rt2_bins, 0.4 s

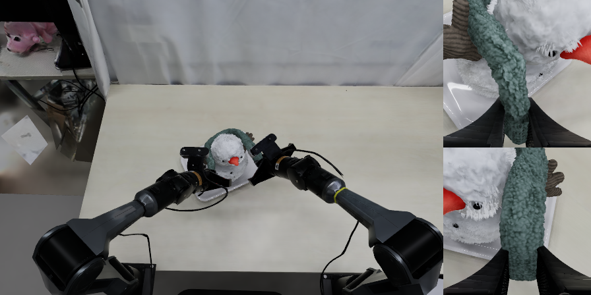R 342 -61 150, 49 34 -80, 67 -74 10, 21. L 289 86 142, 47 -33 -82, -19 -95 27, 14. Camera -44 40 958, 47 2 -88, 4 -100 0

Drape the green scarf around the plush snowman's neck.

0 105 124 96 141 119 129 255 109 121 97 122 112 107 255
